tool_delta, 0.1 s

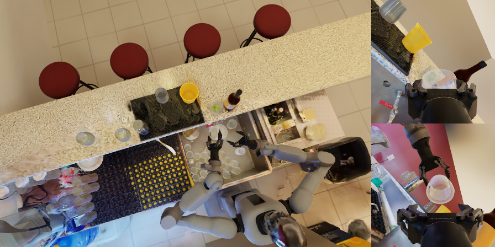R 300 1296 144, -89 -37 26, 45 -74 50, 102. L 180 1215 168, 6 15 99, 58 -81 9, 80. Camera 1949, 0 98 18, 100 0 0

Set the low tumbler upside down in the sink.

R520520532499503500500 L500500500500500500459
